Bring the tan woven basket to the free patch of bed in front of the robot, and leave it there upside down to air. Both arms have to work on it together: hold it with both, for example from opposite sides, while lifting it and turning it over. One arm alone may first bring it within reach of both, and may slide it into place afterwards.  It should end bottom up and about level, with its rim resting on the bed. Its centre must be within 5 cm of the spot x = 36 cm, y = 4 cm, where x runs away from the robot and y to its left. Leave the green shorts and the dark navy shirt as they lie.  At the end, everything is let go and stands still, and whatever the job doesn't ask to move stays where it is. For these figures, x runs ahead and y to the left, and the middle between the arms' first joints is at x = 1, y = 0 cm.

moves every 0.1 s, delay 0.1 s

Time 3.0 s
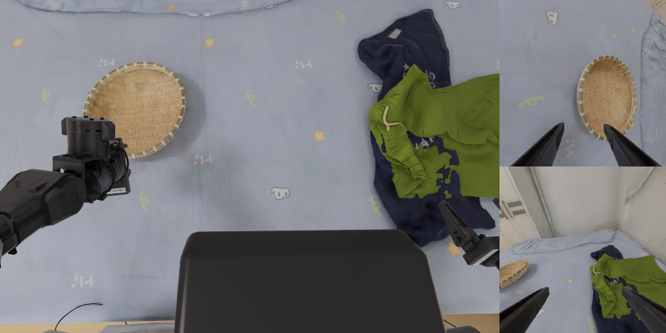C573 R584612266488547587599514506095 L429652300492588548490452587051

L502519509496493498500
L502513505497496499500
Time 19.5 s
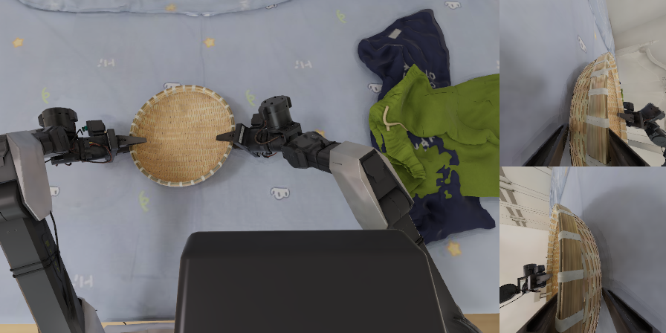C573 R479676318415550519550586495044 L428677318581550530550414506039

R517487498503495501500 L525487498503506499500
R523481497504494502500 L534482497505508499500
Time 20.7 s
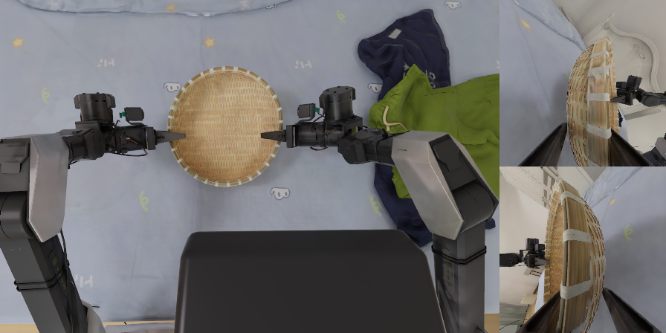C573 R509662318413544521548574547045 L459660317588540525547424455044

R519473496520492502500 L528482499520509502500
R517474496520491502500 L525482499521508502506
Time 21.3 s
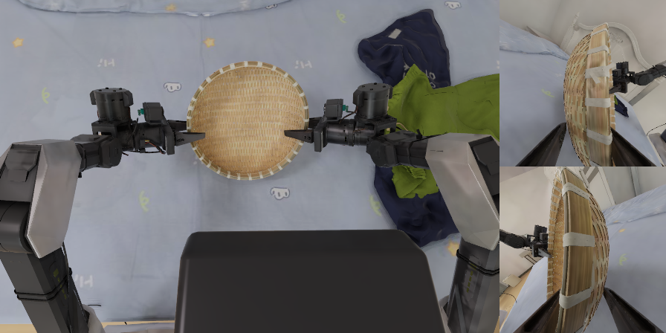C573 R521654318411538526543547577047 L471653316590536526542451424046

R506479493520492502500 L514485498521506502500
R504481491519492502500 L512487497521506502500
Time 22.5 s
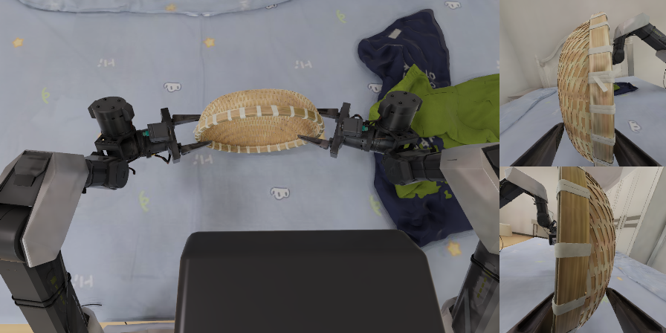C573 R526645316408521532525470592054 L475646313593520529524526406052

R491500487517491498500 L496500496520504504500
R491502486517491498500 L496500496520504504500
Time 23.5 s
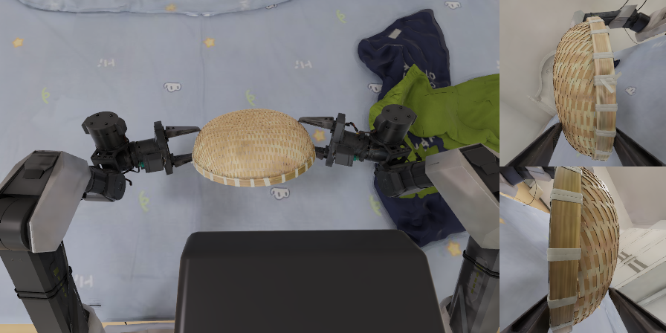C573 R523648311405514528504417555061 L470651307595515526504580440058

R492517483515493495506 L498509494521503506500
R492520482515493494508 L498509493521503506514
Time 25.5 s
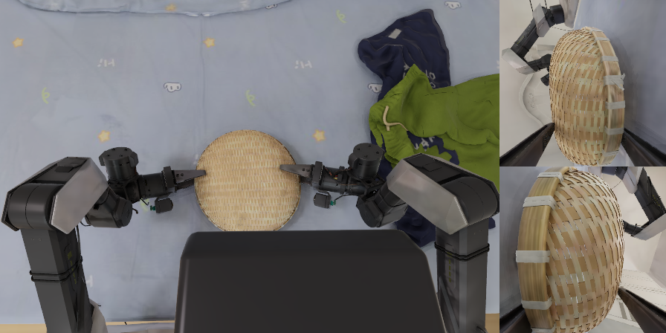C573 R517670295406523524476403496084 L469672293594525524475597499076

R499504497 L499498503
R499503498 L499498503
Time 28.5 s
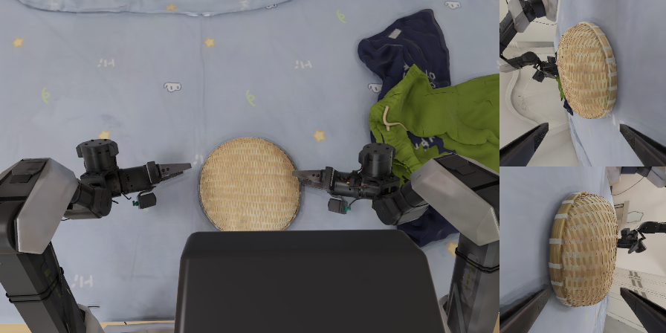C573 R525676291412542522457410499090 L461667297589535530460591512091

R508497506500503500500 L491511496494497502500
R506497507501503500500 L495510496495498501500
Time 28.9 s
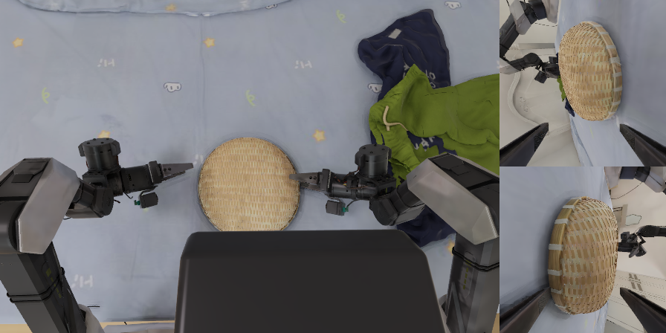C573 R526676291412542522457410499090 L460667297589535530460591510091

R506497508502503500500 L495511496495498501500
R505497507502503500500 L497509496496499501500
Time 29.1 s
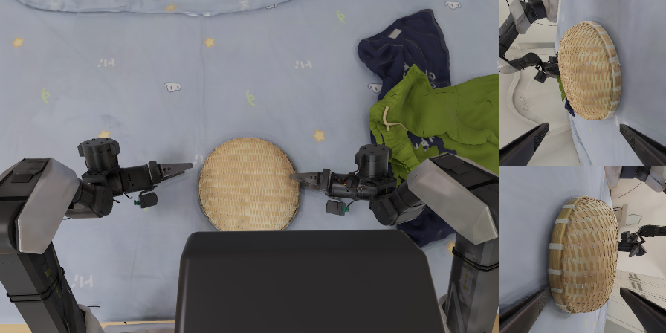C573 R526676291412542523456410500090 L460668297588536530460591509091

R502497505 L498506497
R501497503 L499503499
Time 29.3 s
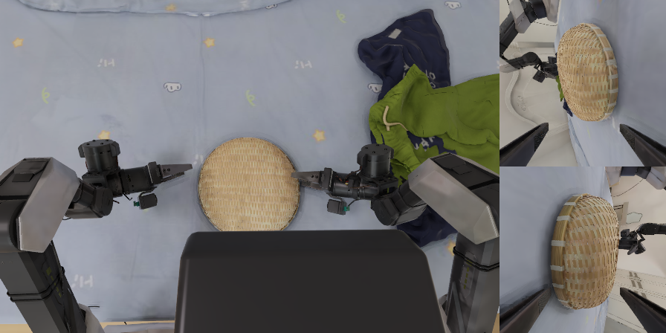C573 R527676292413542524456410500090 L459669296588537530459591507091

R500497503 L499502499
R500497502
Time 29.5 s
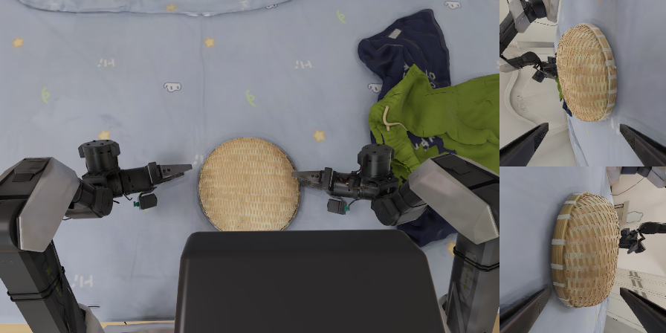C573 R527676292413543525456410500090 L459669296588537530459591507091

R499497501
R499497501
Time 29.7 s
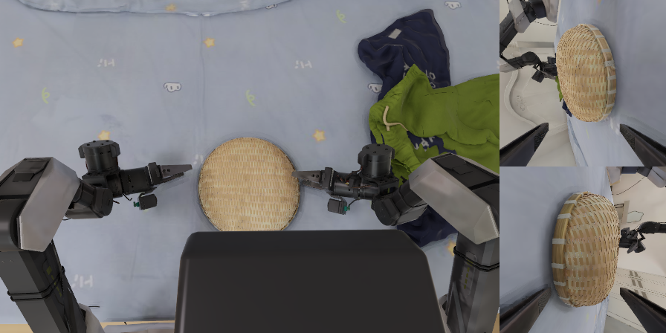C573 R527676292413543525456410500090 L459670296588537530459591507091

R499498500
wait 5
R506491502499501501500 L493494500498498500500
R513482504498503501500 L486487500497496499500
R518467507498507502500 L481475501495492499500
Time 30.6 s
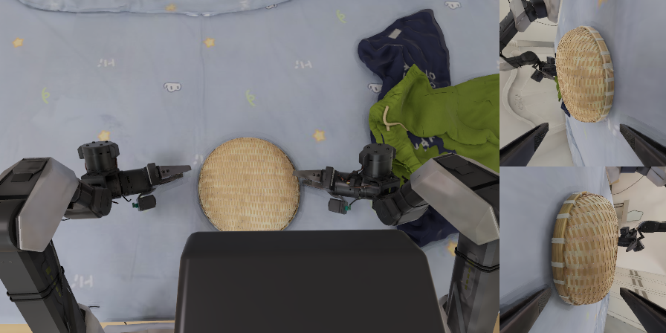C573 R529674293414543526456410503090 L456669296587539531459591502091

R518456509498510502500 L481466502494490499500
R516449510498510502500 L484461501494490499500
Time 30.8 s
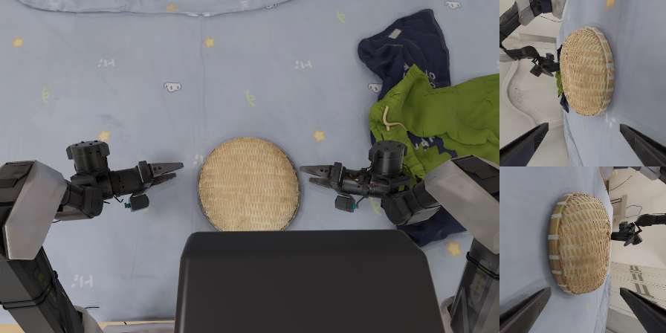C573 R533667294415543530458410509090 L453664295585540534460592493091

R514447511499510502500 L486460502495490499500
R508464508501506502500 L492473502498494500500
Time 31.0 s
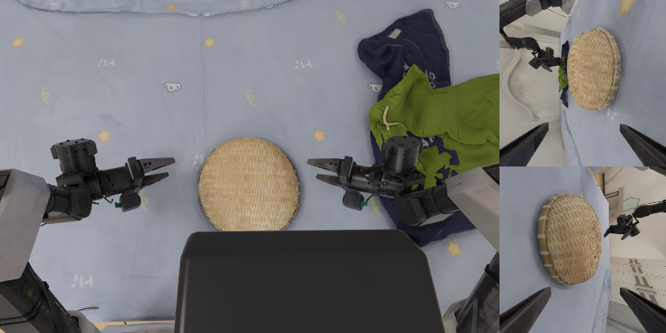C573 R535659295416543534460410515090 L450658295583541537462591485091

R503481504503502501500 L497485502
R501496501 L500495502
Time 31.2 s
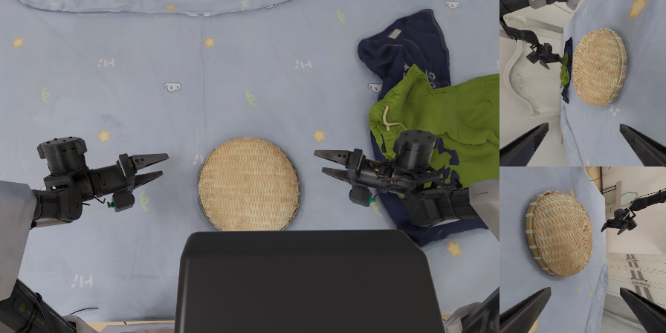C573 R536653297416541537461409513090 L449655295582541539462591485091

L500498502
L500498502
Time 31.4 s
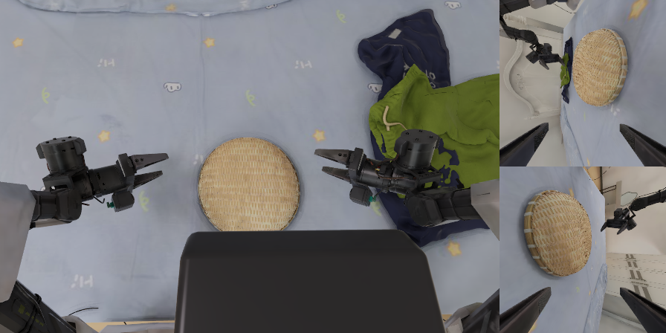C573 R536653297416541537461409513090 L449655295582541539462591485091

L500498502
hold
hold
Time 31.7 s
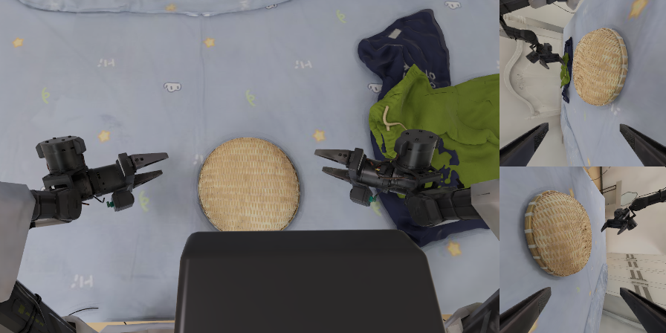C573 R536654297417541537461409514090 L449654296582541539462591485091

hold
hold
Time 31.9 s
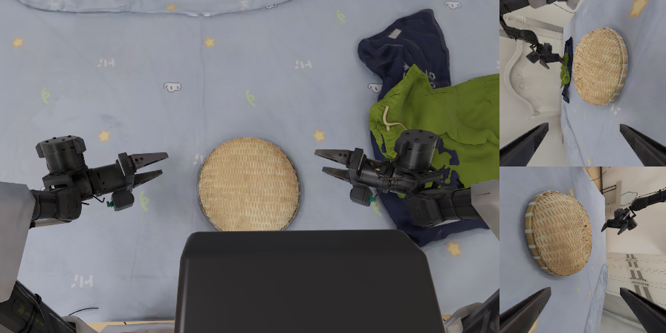C573 R536654296417541537461409514090 L449654296582541539462591485091

hold
hold
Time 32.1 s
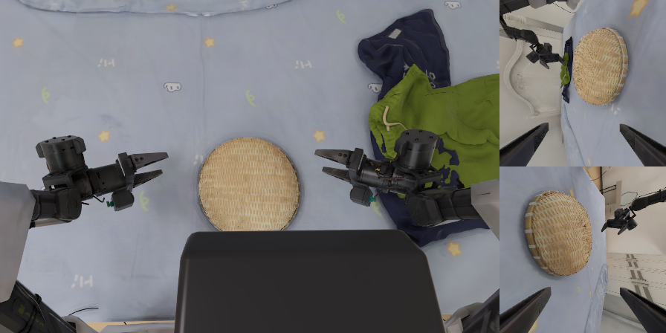C573 R536654296417541537461409514090 L449654296582541539462591485091

hold
hold
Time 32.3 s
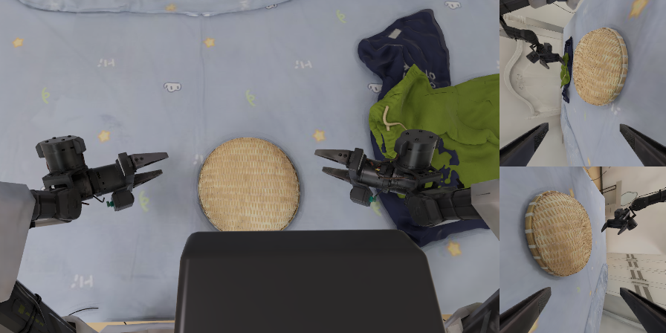C573 R536654296417541537461409514090 L449654296582541539462591485091

hold
hold
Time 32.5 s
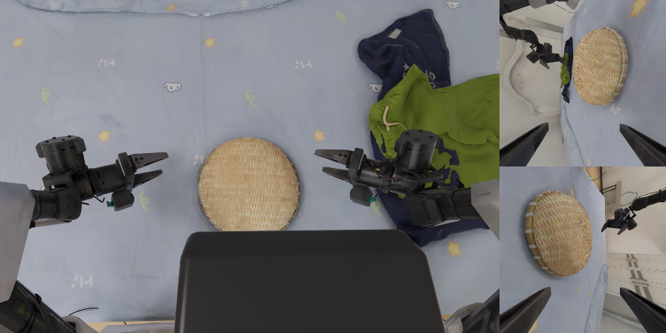C573 R536654296417541537461409514090 L449654296582541539462591485091

hold
hold
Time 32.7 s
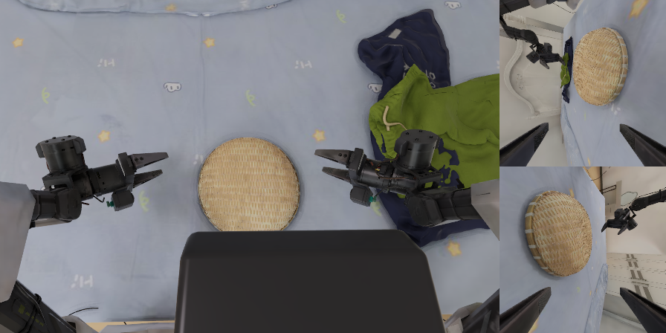C573 R536654296417541537461409514090 L449654296582541539462591485091

hold
hold
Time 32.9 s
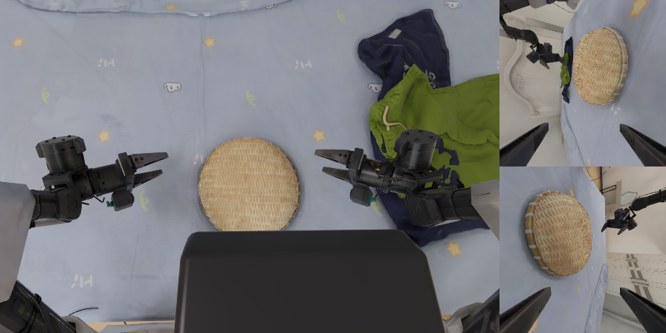C573 R536654296417541537461409514090 L449654296582541539462591485091

done
